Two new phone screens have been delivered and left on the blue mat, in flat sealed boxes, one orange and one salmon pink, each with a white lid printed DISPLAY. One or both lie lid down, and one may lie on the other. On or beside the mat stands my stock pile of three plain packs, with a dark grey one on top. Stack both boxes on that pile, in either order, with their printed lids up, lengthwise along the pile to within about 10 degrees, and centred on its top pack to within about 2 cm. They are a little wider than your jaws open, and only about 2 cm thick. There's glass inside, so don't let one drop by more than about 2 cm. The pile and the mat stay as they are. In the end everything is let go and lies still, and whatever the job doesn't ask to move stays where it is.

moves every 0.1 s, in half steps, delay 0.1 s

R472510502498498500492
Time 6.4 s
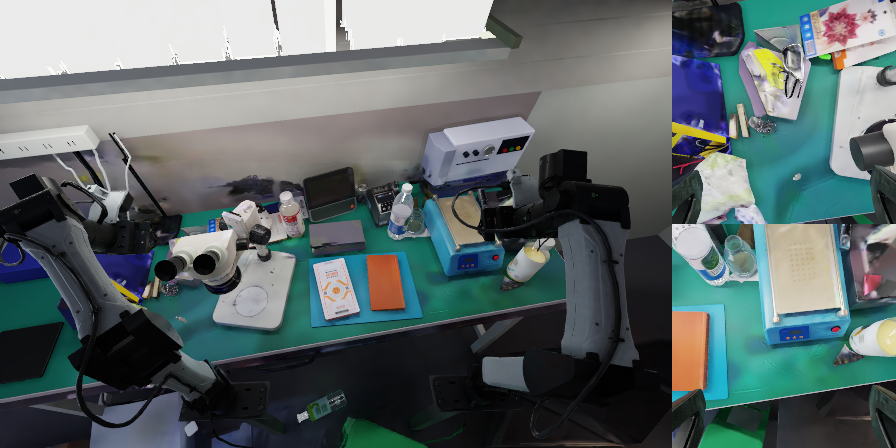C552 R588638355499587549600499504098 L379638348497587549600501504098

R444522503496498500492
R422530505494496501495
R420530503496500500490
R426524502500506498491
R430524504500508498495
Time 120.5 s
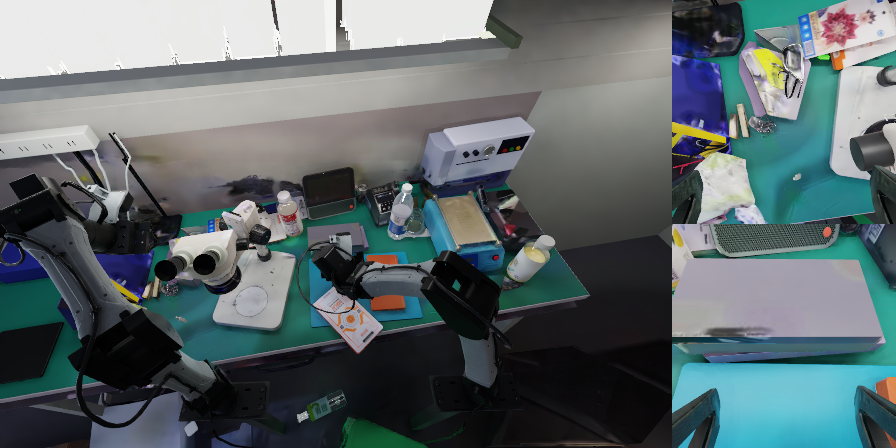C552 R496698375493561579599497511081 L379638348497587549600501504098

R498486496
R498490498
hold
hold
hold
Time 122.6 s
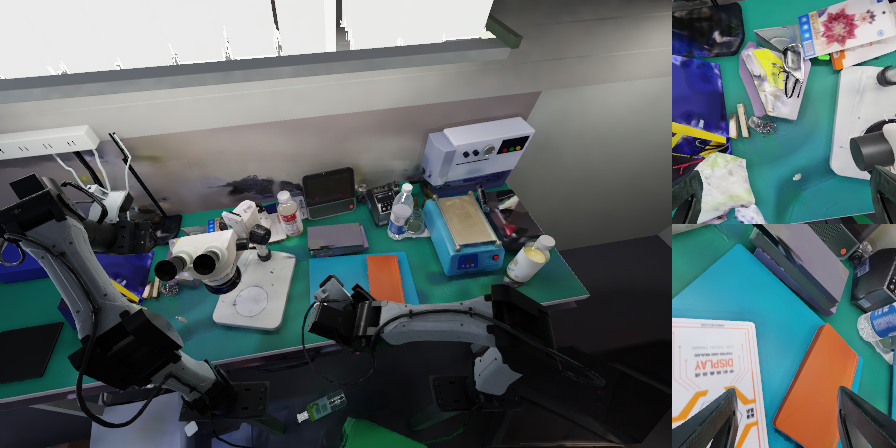C552 R503684334495561579564441550058 L379638348497587549600501504098

R539502433516470449494
R535502435518472450500
R535504435520472450494
R535506437522472452500
R535510439524472454495
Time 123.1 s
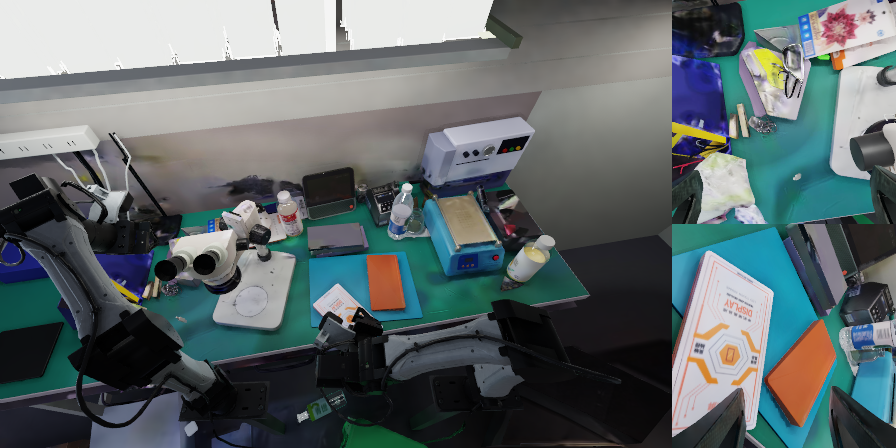C552 R506684318491555583534423555049 L379638348497587549600501504098

R535516441526472454500
R532524449528472453494
R531532457530474451500
R526554474539484457500
R521572486545494462500
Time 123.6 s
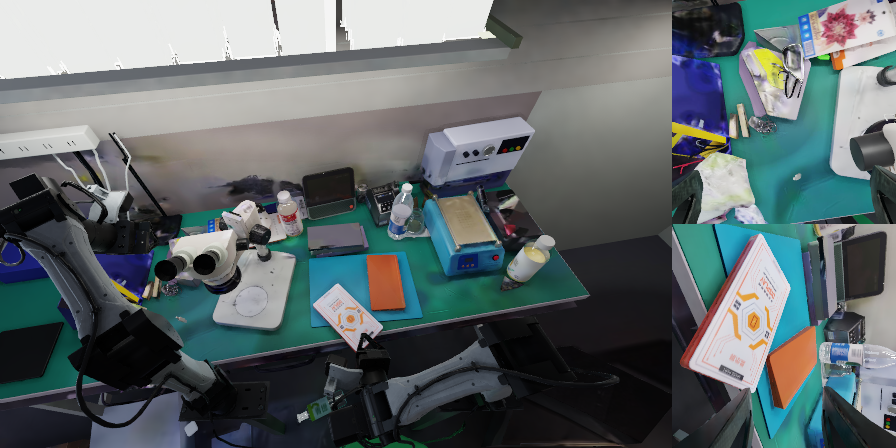C552 R509688305484545588505412546042 L379638348497587549600501504098

R518558500538500473500
R517552509535502481500
R509538511531502489500
R507546509531500485500
R504534506525500486500
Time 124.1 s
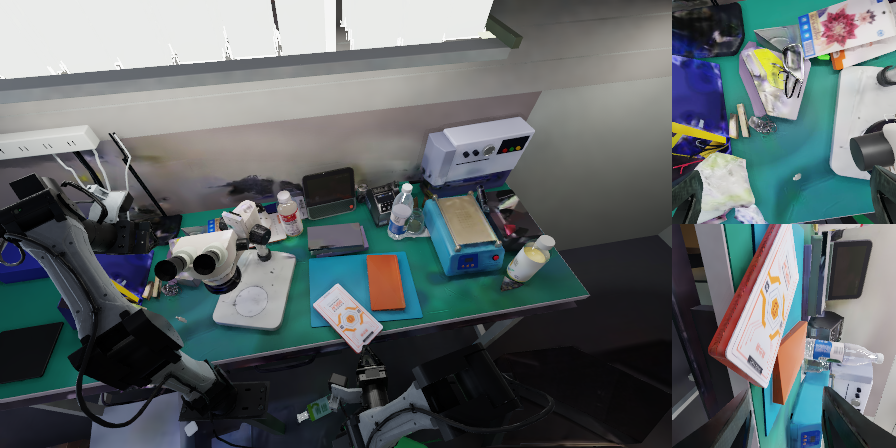C552 R512702305490528595494404528042 L379638348497587549600501504098

R502524504521500490500
R500518504519500490500
R504522504519500488500
R508522505517500485500
R508516505515500485500
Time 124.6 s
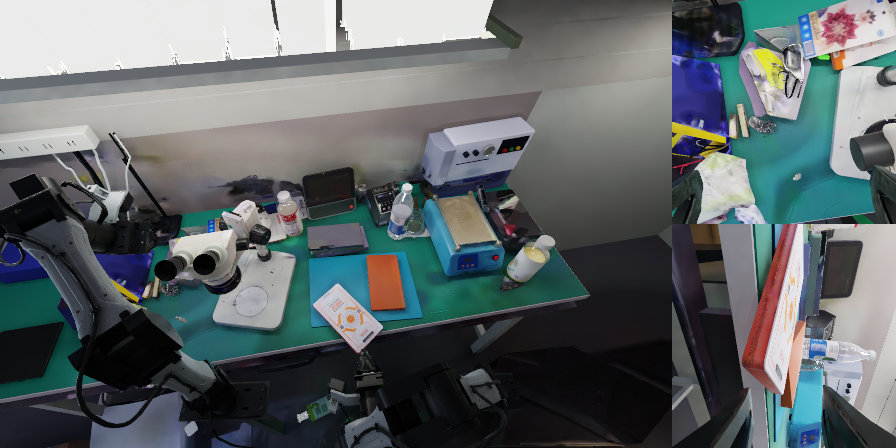C552 R511707305490520597494402519042 L379638348497587549600501504098

R506514505515500485500
R508516505515500483500
R510518505515500483500
R510512505513500483500
R508506503511500483500
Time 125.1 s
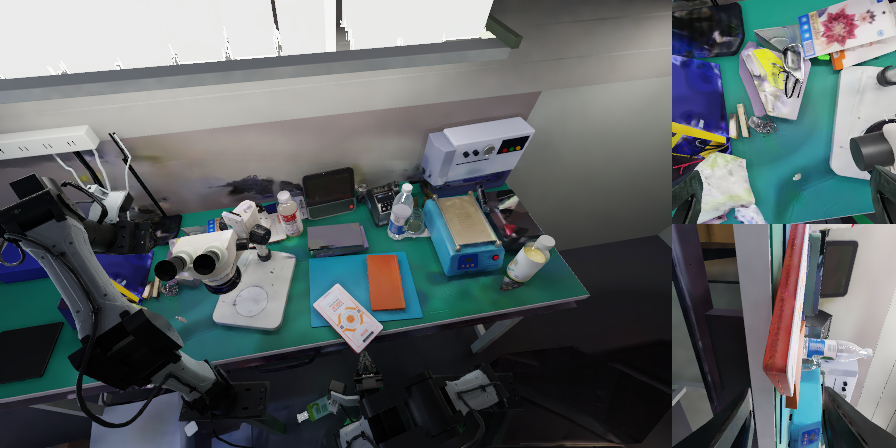C552 R511711306490515598495401515042 L379638348497587549600501504098

R508500503509500483500
R508500503508500481500
R510502503508500481500
R510502503508500481500
R510502503507500483500
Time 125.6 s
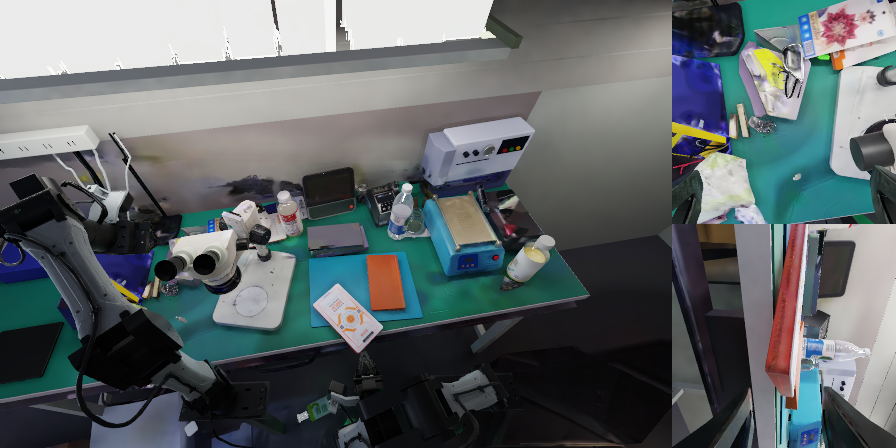C552 R511711306490514599493401513042 L379638348497587549600501504098

R508498503505500488500
R504496502501500492500
hold
hold
hold
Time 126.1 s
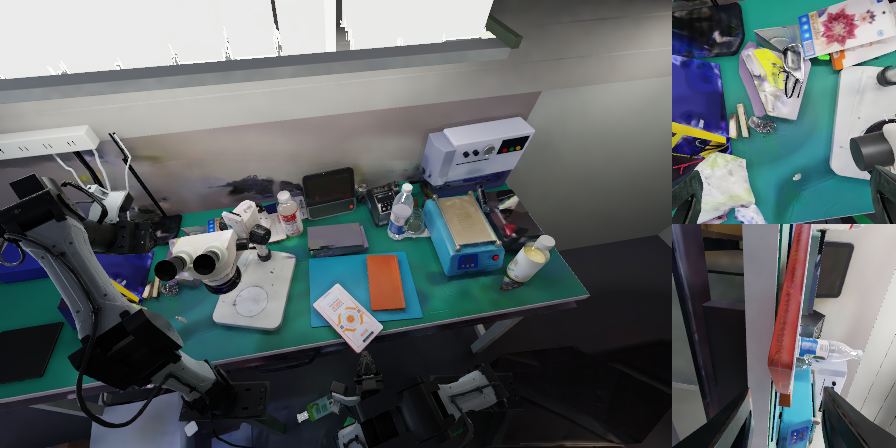C552 R512711306491512599488401511042 L379638348497587549600501504098

R495502516498502496494
R489506533496502494494
R488508545494502497500
R486506553494502504500
R480502548495500508500
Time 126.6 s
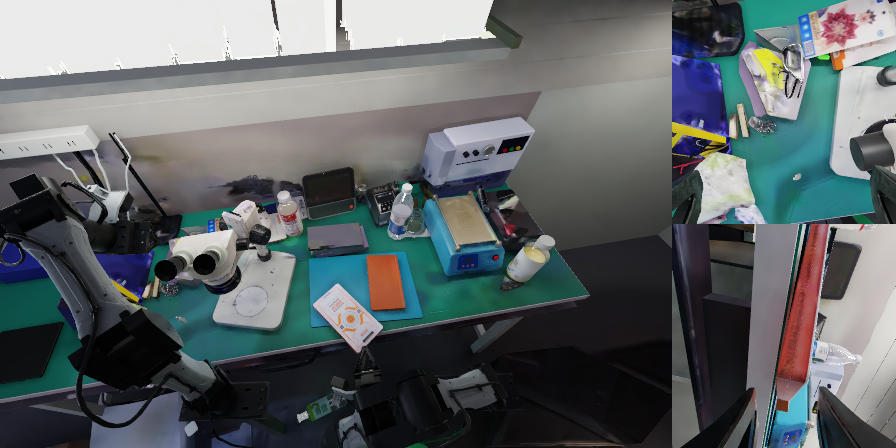C552 R513712312494514599480403513037 L379638348497587549600501504098

R473504542497496512500
R474502528497496512500
R473498514499496514500
R472490504499498516476
R478482502499498514476
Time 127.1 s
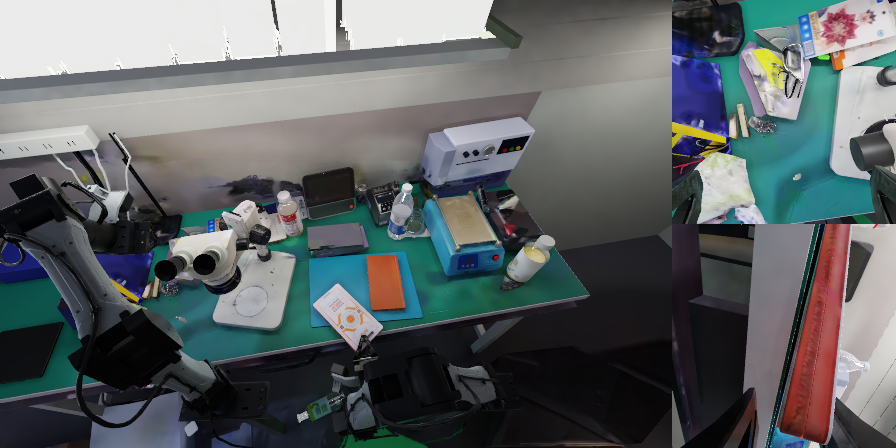C552 R512714317493515599478403514026 L379638348497587549600501504098

R482468502499500514475
R486462501497502514480
R488450501497502512481
R490442503497502510482
R490424503497502508483
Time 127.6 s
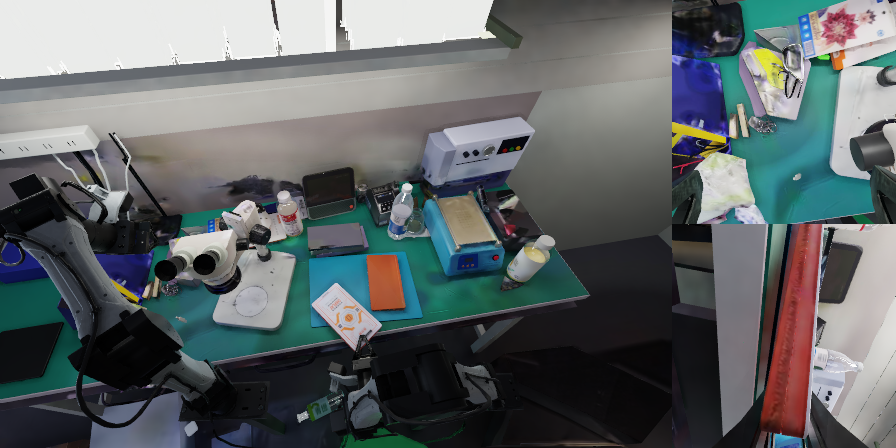C552 R511707317491515599482402513017 L379638348497587549600501504098

R492412503499502506490
R496434502498502502485
R496458504500500502486
R496478504500500504486
R496484504499500508490
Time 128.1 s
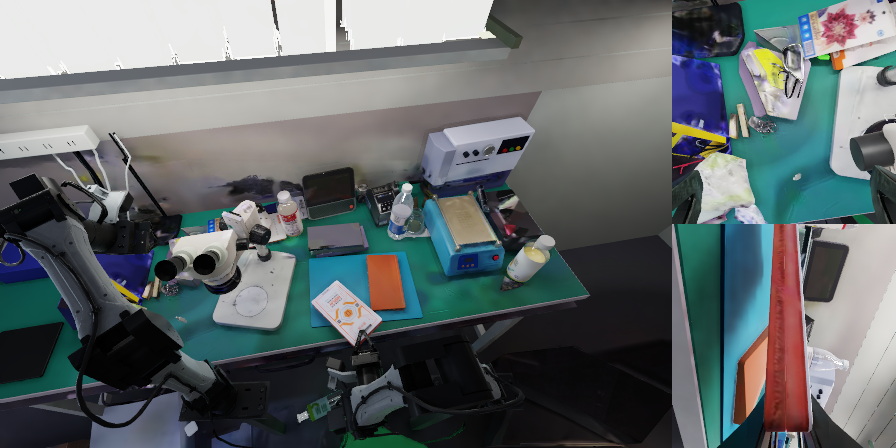C552 R510699317492515598480403513015 L379638348497587549600501504098

R496484504499502510490
R494484504499502512490
R492486503499502512490
R494490502499502510490
R494494501501500510490
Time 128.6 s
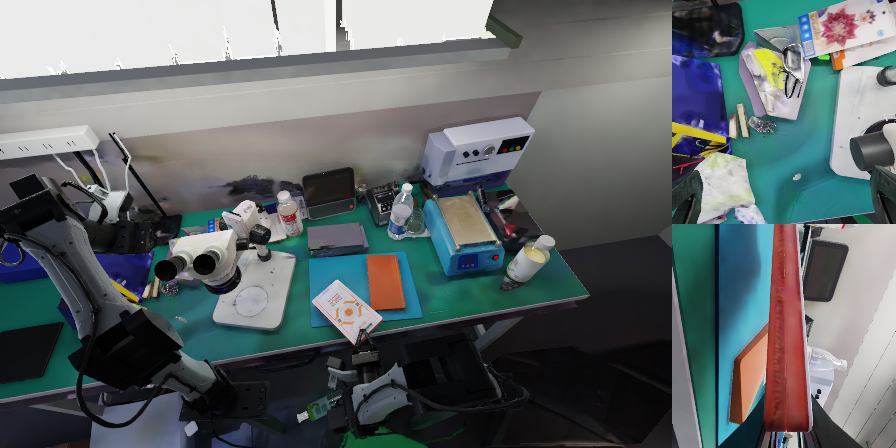C552 R510697317492516598481403514015 L379638348497587549600501504098

R494496501501500508490
R494498501
R496498500
R496498500
hold
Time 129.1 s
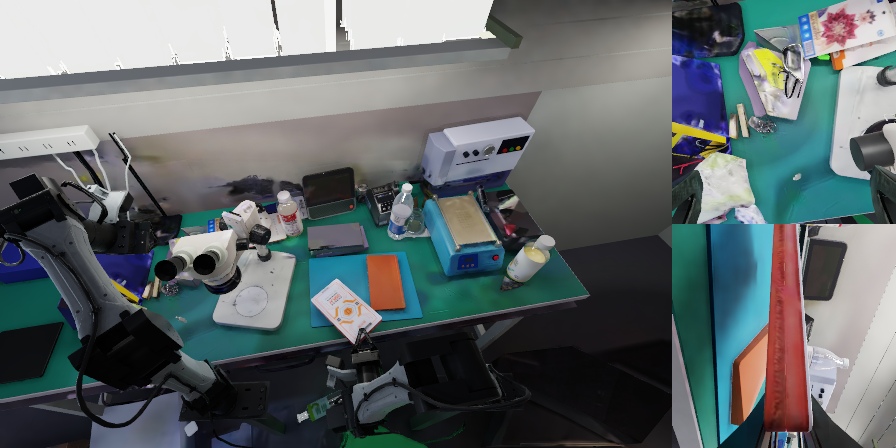C552 R510697317492516598484402515015 L379638348497587549600501504098

hold
hold
hold
R498494500502496500490
R498492500502492500490
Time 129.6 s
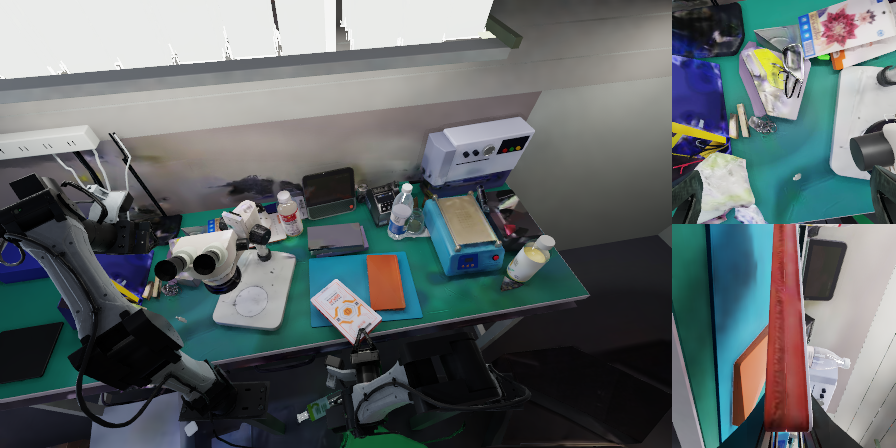C552 R510697317491516598485402515015 L379638348497587549600501504098

R500490500502490498490
R500490500502488496490
R496492500503488494490
R494492499503488494490
R492492499504490496490
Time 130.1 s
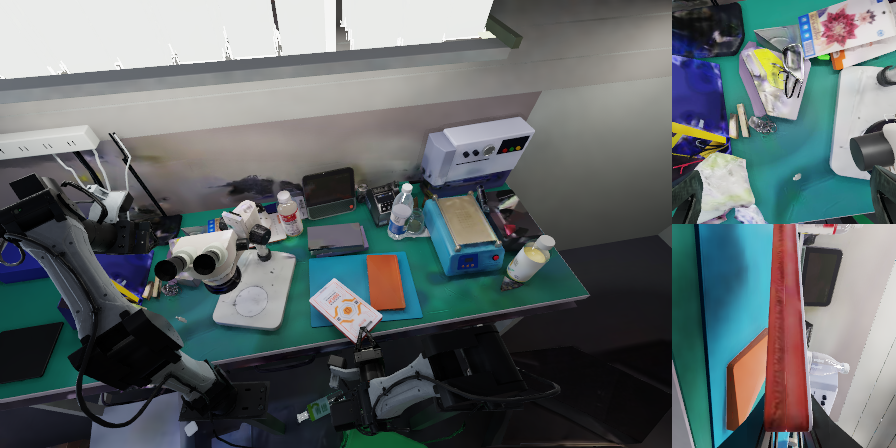C552 R510694317486517597486402515015 L379638348497587549600501504098

R492490499504490496490
R492490501506490498490
R494488501506490498490
R492486501506490498490
R490484501504490500490
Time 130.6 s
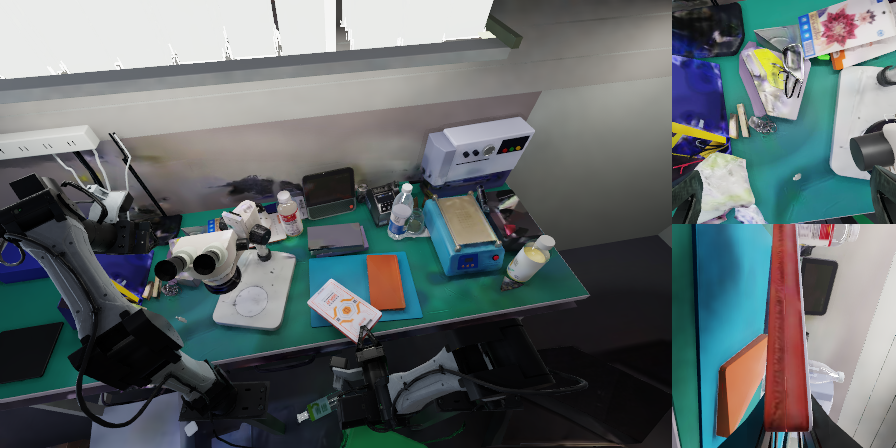C552 R510693317480517596483402513015 L379638348497587549600501504098

R490484501504490502490
R488484501502490502490
R488482499502490502490
R486480499500490504490
R486480501500488504490
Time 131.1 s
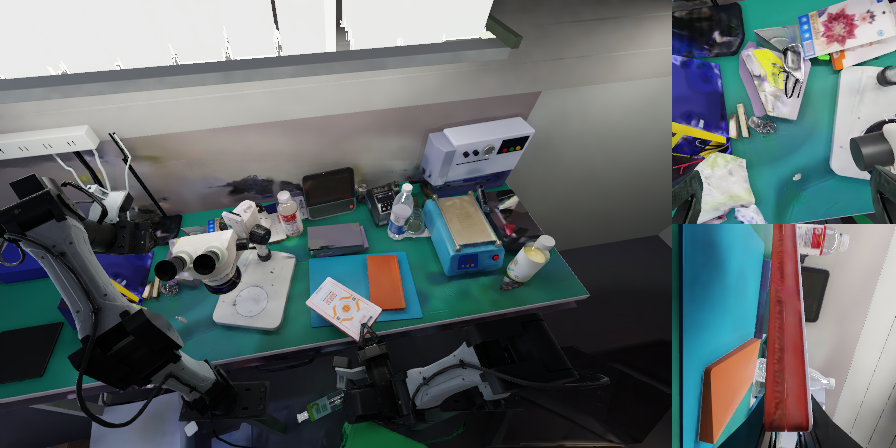C552 R511689318475515596481402510015 L379638348497587549600501504098

R486482501498486504490
R486480503498482504490
R480474502497478506490
R477464508497472508490
R473456512495468508490
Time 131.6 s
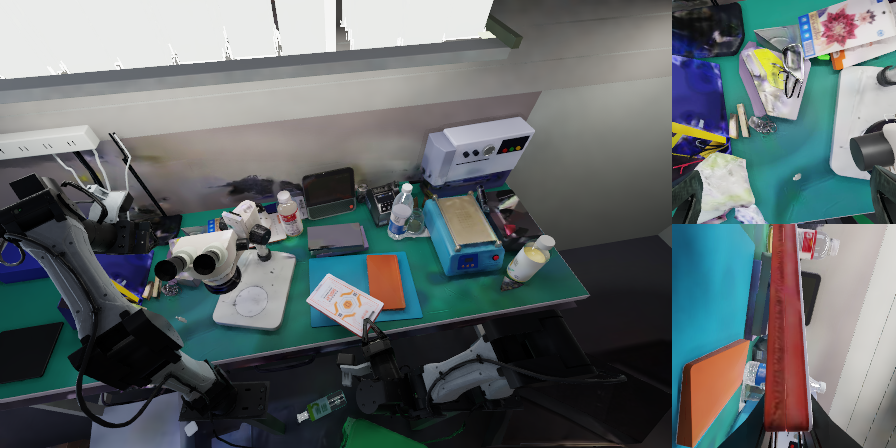C552 R512685320470514594479402507015 L379638348497587549600501504098

R472452520497464510490
R470452525497460510490
R468460527499460508490
R466466525501458508490
R462470523501458508490
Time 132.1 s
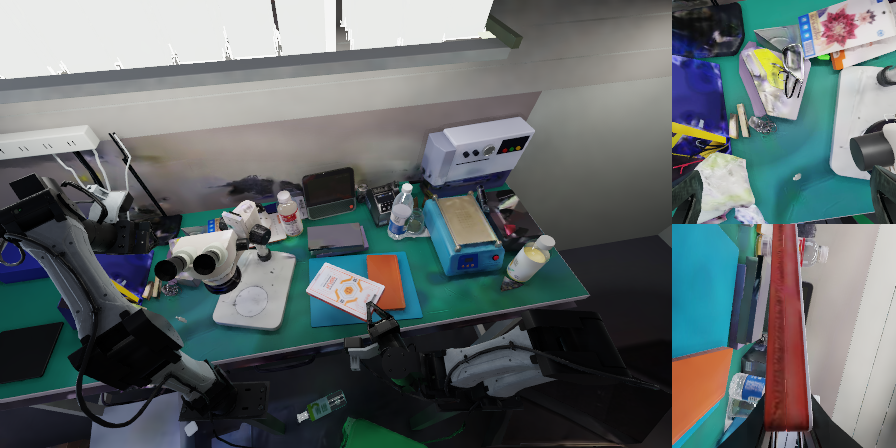C552 R514678329461515591481402508015 L379638348497587549600501504098

R462472521501458508490
R460472523501458510490
R460472523503458512490
R462476525503458512490
R462472523505458514490
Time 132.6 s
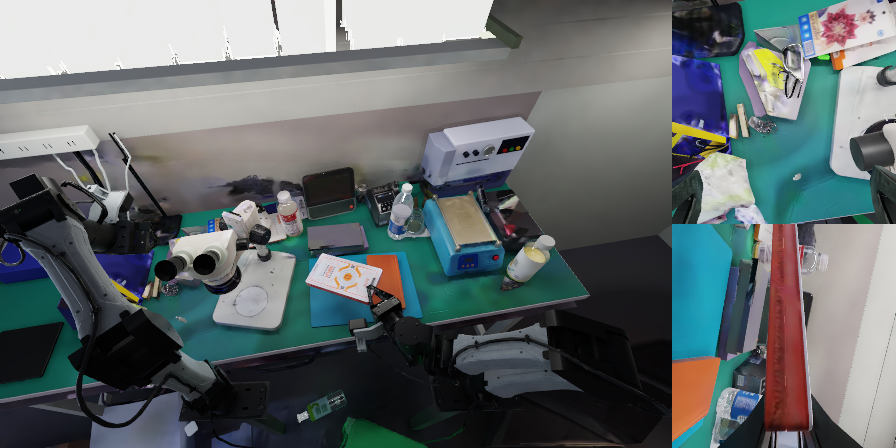C552 R514678340453518586478403509015 L379638348497587549600501504098

R460468525505460516490
R458466528507460515490
R455466532509460515490
R453460538509460517490
R450450544514458521490
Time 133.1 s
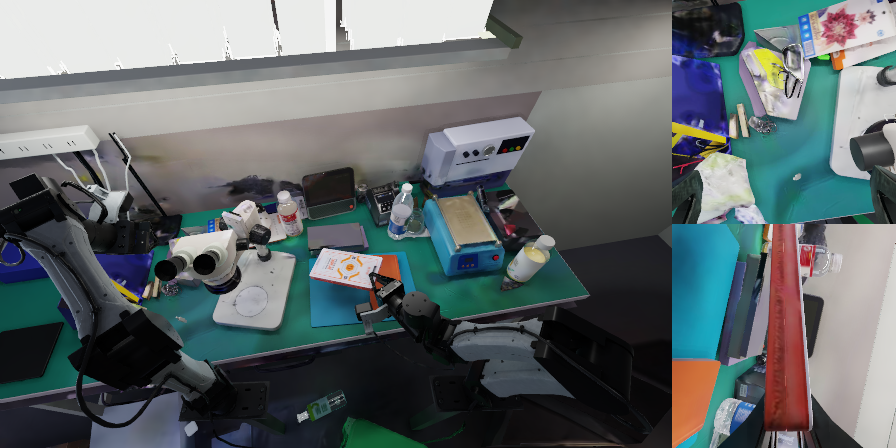C552 R517681351447524582476404513015 L379638348497587549600501504098

R450442548516458523490
R450444554518456521490
R451446556518456521490
R453450562520456520490
R455454562520456518490
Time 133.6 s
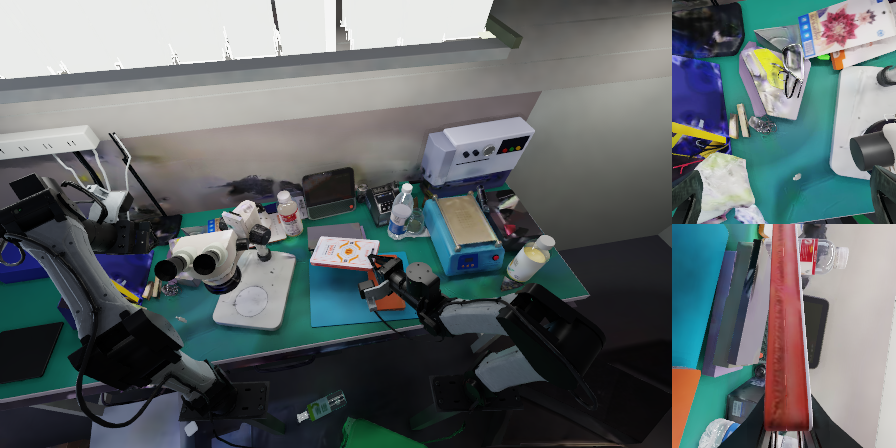C552 R517681367440523576480403514015 L379638348497587549600501504098

R455454538521458516490
R457456536521460516490
R459460542521458514490
R463464533521464512490
R469468539521466512490
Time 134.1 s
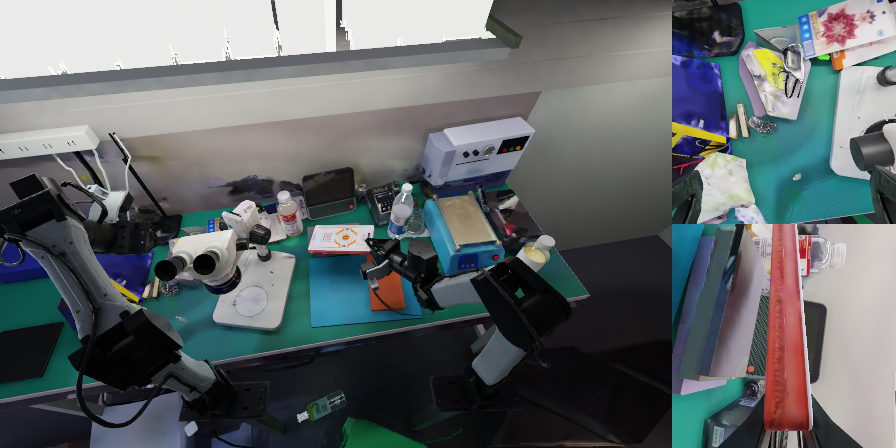C552 R516682381432521570483402512015 L379638348497587549600501504098

R467472537521464510490
R464472527519466510490
R472476528519468510490
R472480520519466508490
R471484518519468508490
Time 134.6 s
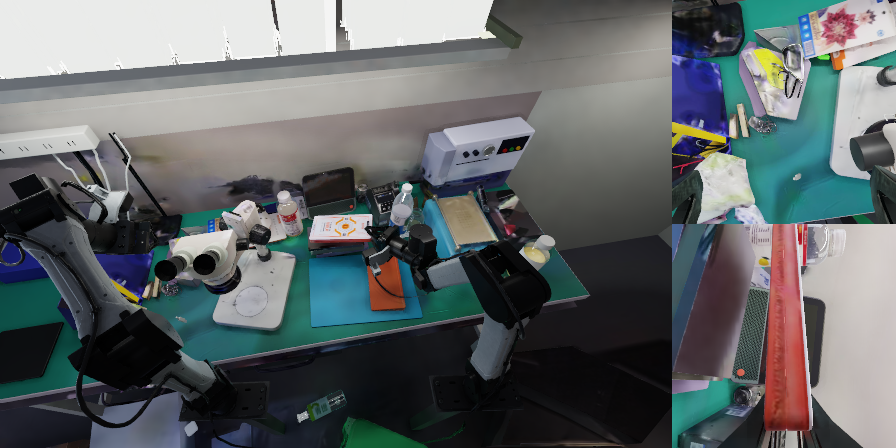C552 R515682390426518565485402510015 L379638348497587549600501504098

R475486516519470506490
R475486508517470507490
R472484506519470506490
R474486502517472507490
R475488494515474507490
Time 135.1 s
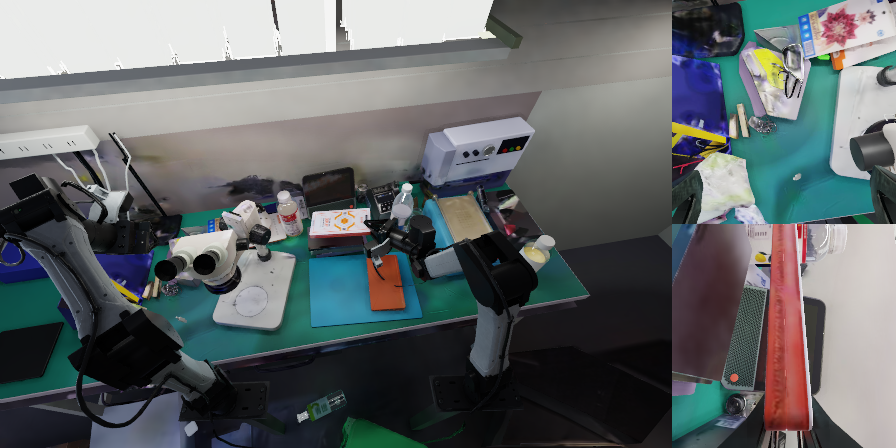C552 R515684396423516562486401508015 L379638348497587549600501504098

R475490492514474505490
R475490494517474507490
R478492498517474507490
R480496498514474505490
R479492492514476505490
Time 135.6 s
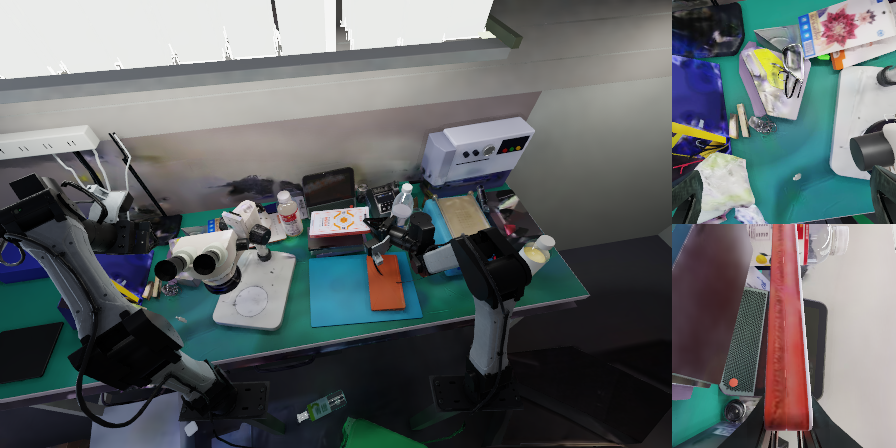C552 R515685399421516559486401508015 L379638348497587549600501504098

R477484488516476505490
R477486484514478505490
R479488484514480505490
R479490484514480505490
R479490484514480505490
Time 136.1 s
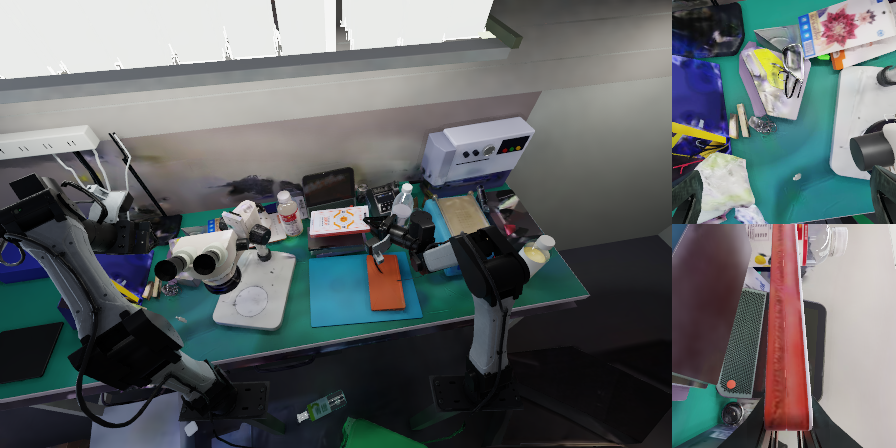C552 R515685399419514557487401506015 L379638348497587549600501504098

R481490484512482503490
R485484487512486503490
R489480491510490503490
R494484495508494503490
R498494496
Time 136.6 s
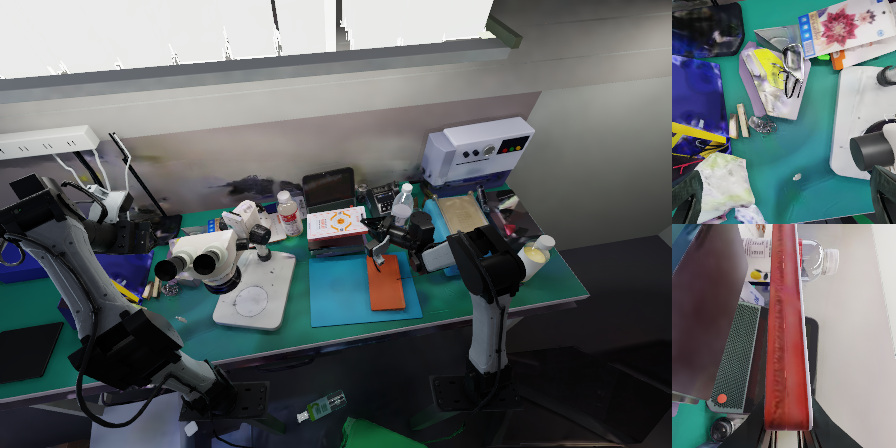C552 R512683397415510551488401499015 L379638348497587549600501504098

hold
R500508500
R502510500
R502510500
R502506500
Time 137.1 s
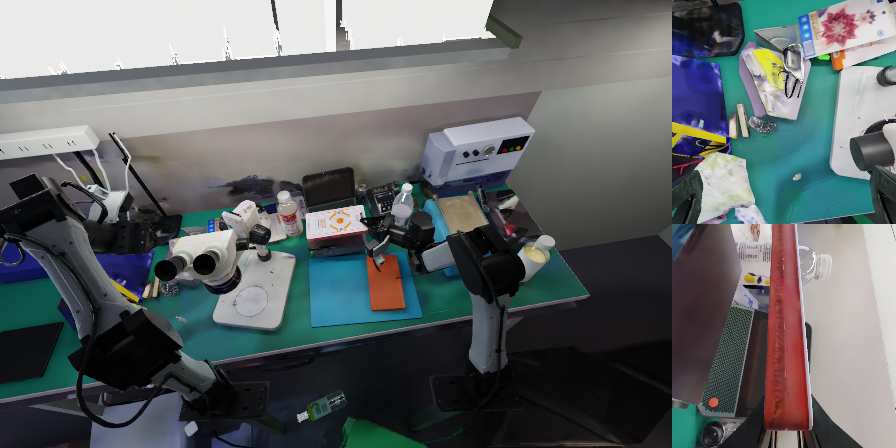C552 R512683397414509551489401498015 L379638348497587549600501504098

R502504500
R502506500
R502506500
R502504500
R500504500
R500504500
R500504498
R500504498
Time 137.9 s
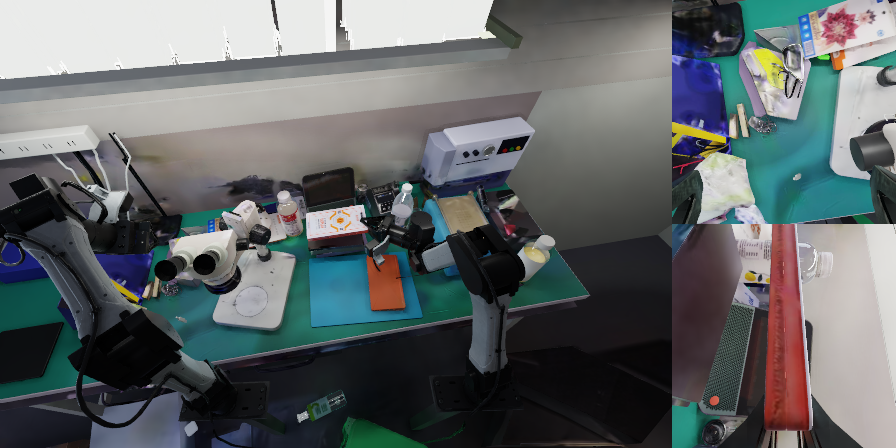C552 R512683398415509552489401498015 L379638348497587549600501504098

hold
hold
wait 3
R498514500
R496530500
R494544501
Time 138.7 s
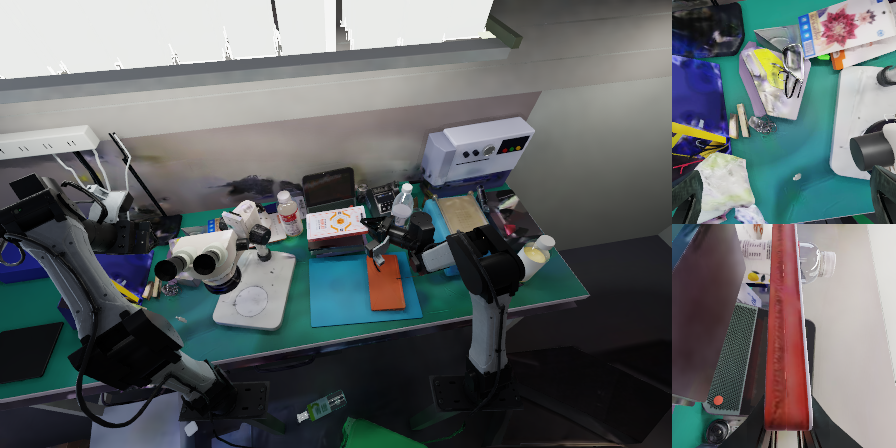C552 R512685397415510552488401500015 L379638348497587549600501504098

R492550501
R492534501
R492514501506500501490
R492502499508500503490
R492502499508500503490
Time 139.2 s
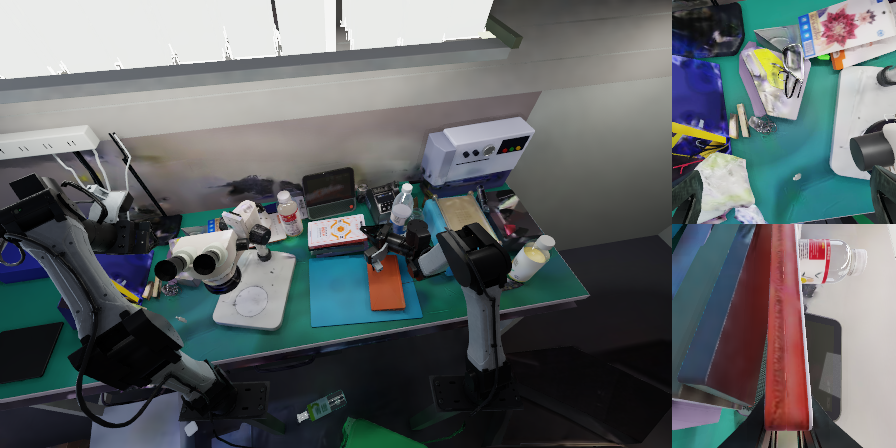C552 R512694398416512552487401502015 L379638348497587549600501504098

R494504499506500503490
R494502499
R494498499504498502514
R494496499
R494498497504498502496
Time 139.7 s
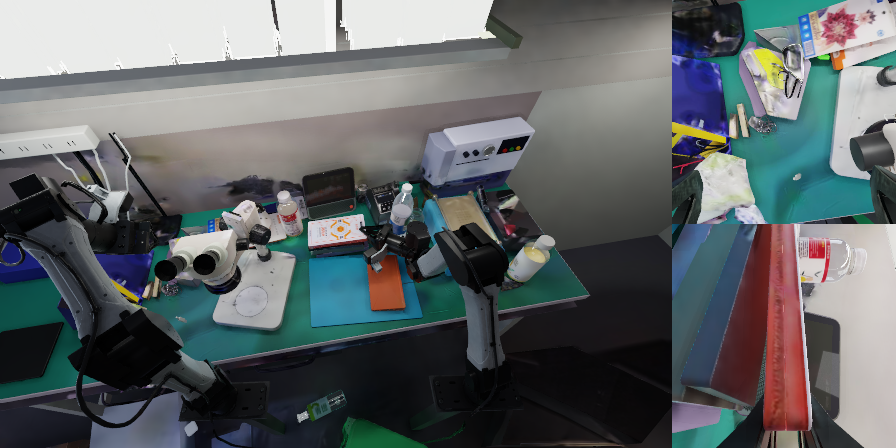C552 R512694398416510553488401501028 L379638348497587549600501504098

R494500497502498500487
R494502497500498500493
R496504496
R496504498
hold
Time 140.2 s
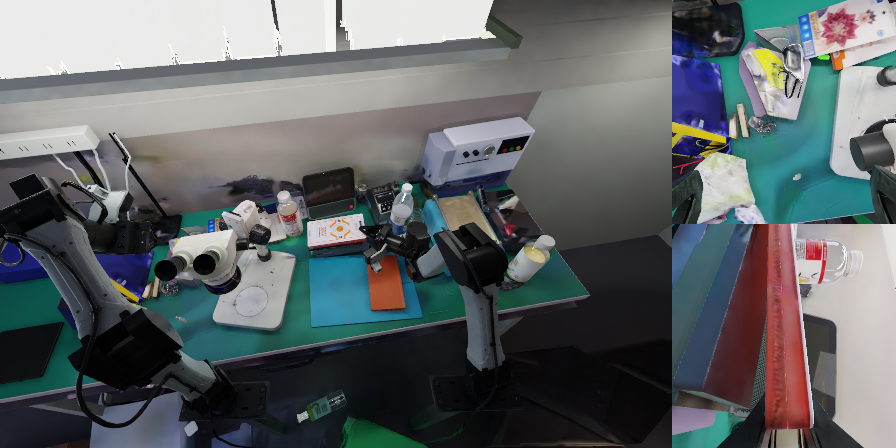C552 R512694398416510553489401500016 L379638348497587549600501504098

R498502498500500500513
R498502500500500500513
R500502500500500500508
hold
R510500499
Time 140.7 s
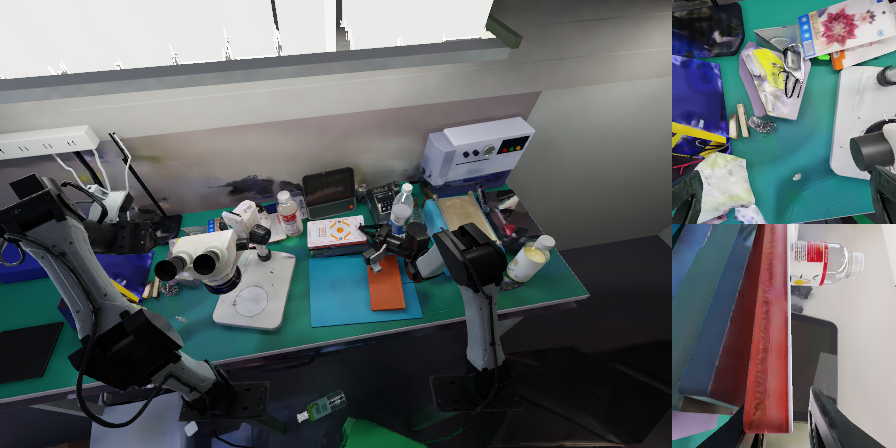C552 R511694397415510552488401500028 L379638348497587549600501504098

R520500498
R528502496
R534504493
R540502497
R544498500
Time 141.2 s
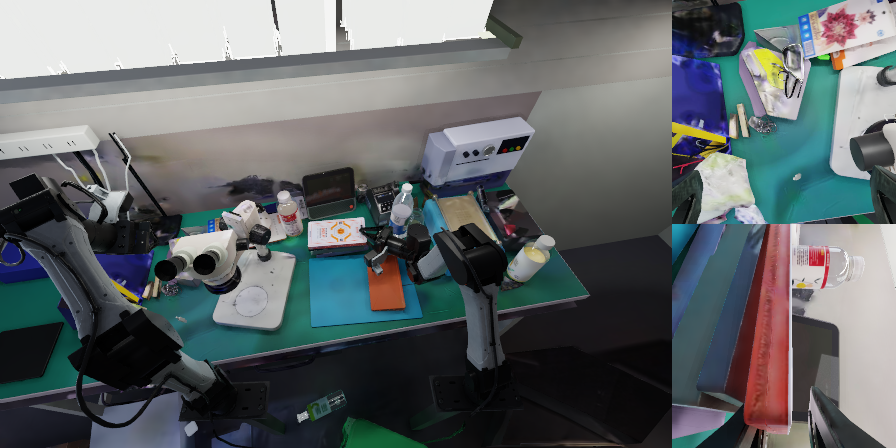C552 R514696396415510551489401501028 L379638348497587549600501504098

R548494498
R550490496
R541472487498502494494
R530454479495504488494
R520436474493504485489
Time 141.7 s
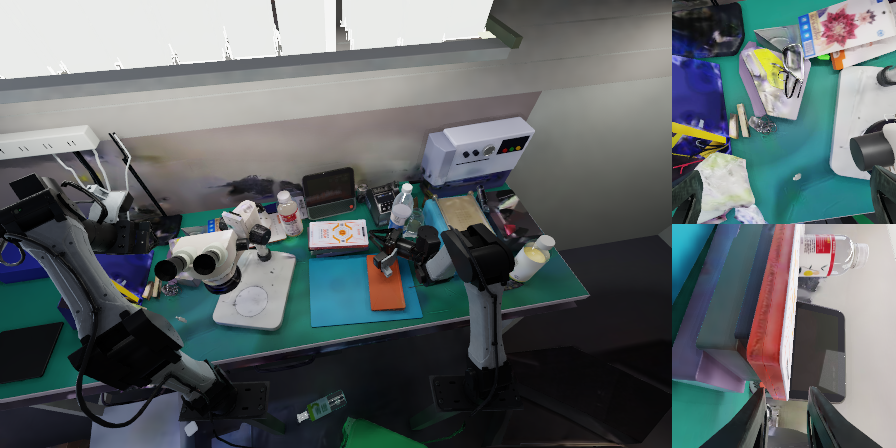C552 R521696394416513552487401504023 L379638348497587549600501504098

R516436475489506483493
R515472483487506485500
R515508487485506487500
R511530491485504489500
R511526491489504491500
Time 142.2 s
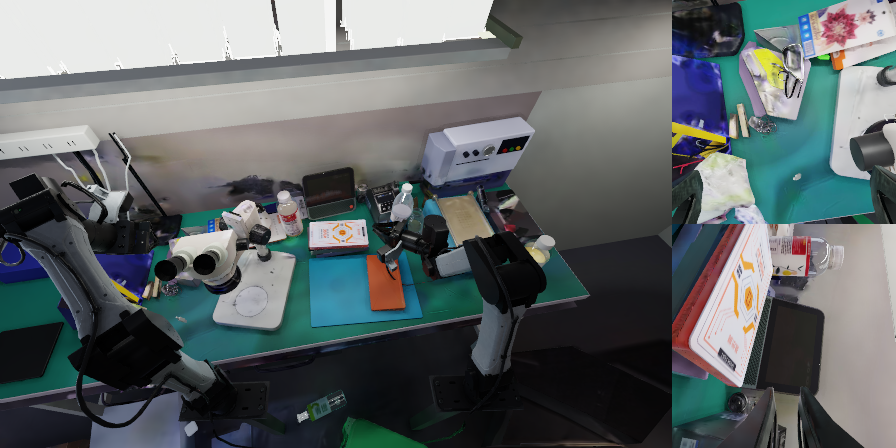C552 R522686392418518554482402506016 L379638348497587549600501504098

R510514495494502495500
R508508495496502494500
R506502498
R506496498
R504490500
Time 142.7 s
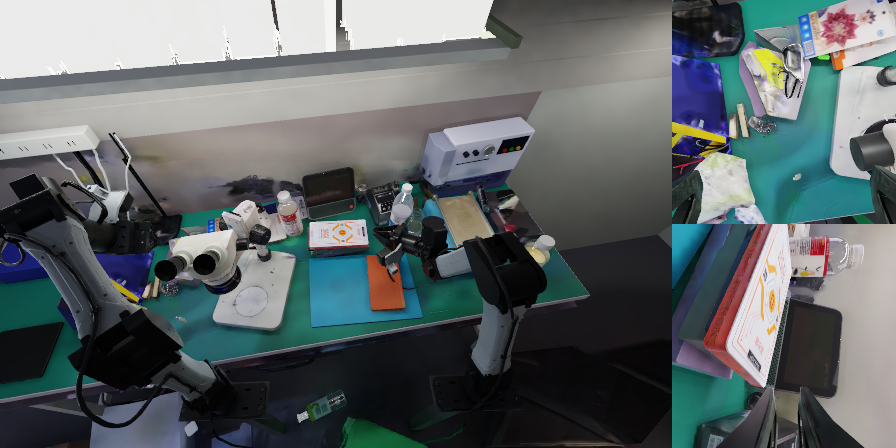C552 R523689391419523553479403510016 L379638348497587549600501504098

R502490500
R502494502
hold
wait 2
R506496498489506491500
R512494495478514480500
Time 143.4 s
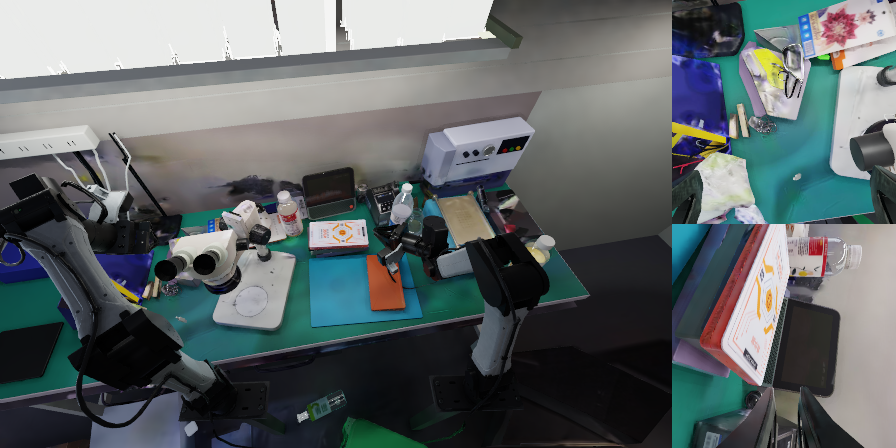C552 R523688391419524554478403511016 L379638348497587549600501504098

R517492493472520472494
R522494494467524467494
R521512492461526463494
R525526488455528462500
R529532486452528460500
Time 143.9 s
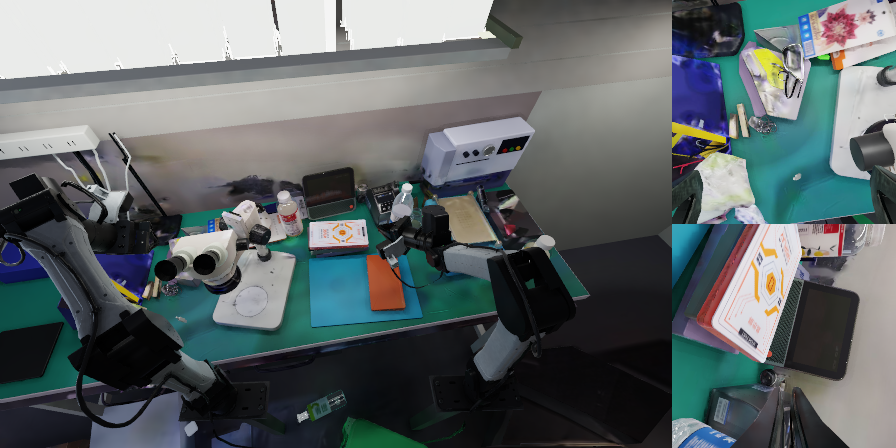C552 R526683390433545559465411529005 L379638348497587549600501504098

R531532483452528460500
R531530481454528460495
R532528477454528460495
R534530475455528462500
R536532477453530462500
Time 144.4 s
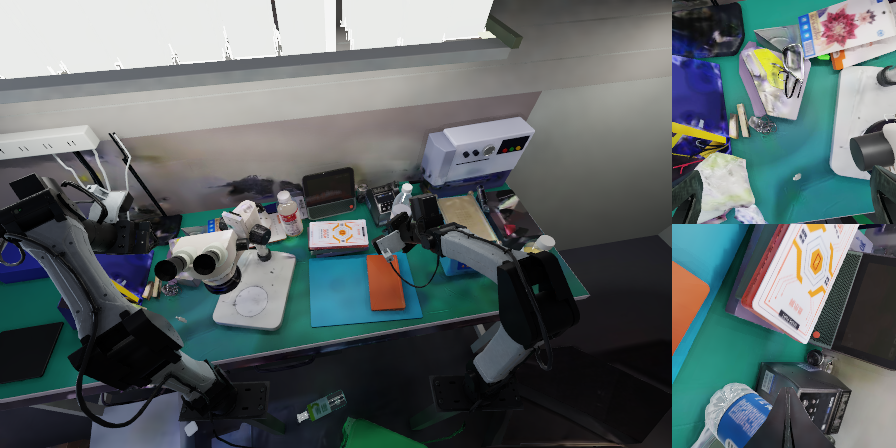C552 R530684389455571554453430553000 L379638348497587549600501504098

R536542475451530462500
R534554473448532460500
R534560469450530460500
R533554467455528464500
R532546471461524469500
